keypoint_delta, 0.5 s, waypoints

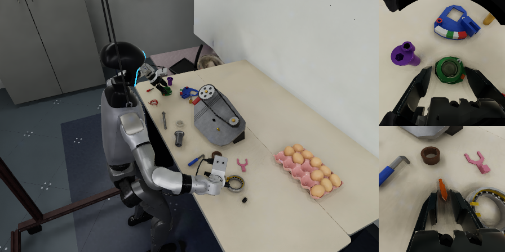R 118 853 645, 21 61 77, 96 1 -27, 21. L -134 841 1236, 65 76 1, 4 -2 -100, 66. Camera 863, 0 67 74, 100 0 0

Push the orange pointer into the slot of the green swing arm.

R500501501519500495479500507 L500501500498500539501498460
